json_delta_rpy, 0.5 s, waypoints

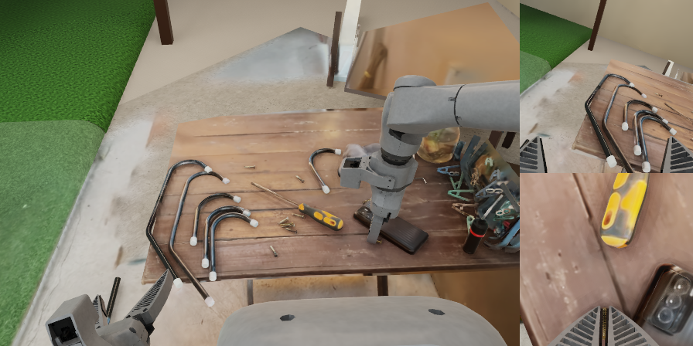R 562 -209 15, 2 3 -100, 94 -35 0, 4. L 350 264 148, 92 2 -39, 15 -94 30, 119. Camera -75 39 769, 76 0 -65, -2 -100 -3

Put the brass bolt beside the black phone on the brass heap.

{"right": {"position": {"x": 10.6, "y": 29.8, "z": 30.0}, "grip": 0.00}}
